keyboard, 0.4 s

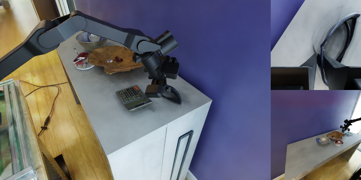R 102 429 532, 41 89 18, -30 32 -90, 8. Camera 454, -3 64 77, 100 4 0

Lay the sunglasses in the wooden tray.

> a1 r10 x8
